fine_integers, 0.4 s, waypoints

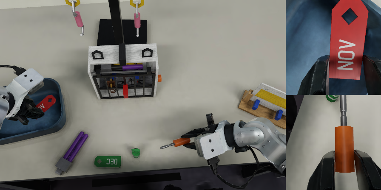R 217 -114 82, 12 74 -66, 90 20 39, 17. L 317 262 89, 18 -25 -95, -72 -70 5, 29. Camera 64 3 709, 41 -2 -91, -6 -100 0
21671,-11363,8174,-14447,-21459,-10540,1655,31740,26219,8941,27223,-11395,4032,2906

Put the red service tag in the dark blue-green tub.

20999,-12382,6912,-15532,-20885,-7758,0,32875,29581,5057,28341,-11058,2879,0
